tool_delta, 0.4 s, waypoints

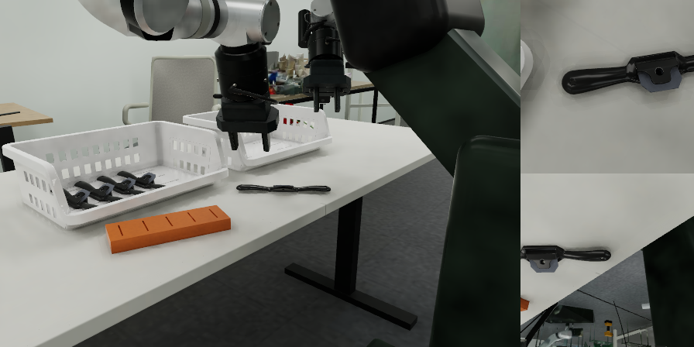R 159 134 971, -3 81 -58, 100 0 -5, 37. L -20 181 778, 8 93 36, 98 -1 -19, 52. Camera 307, 0 30 95, 100 0 0

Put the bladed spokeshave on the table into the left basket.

R500500500500500500501 L510516544488492547499
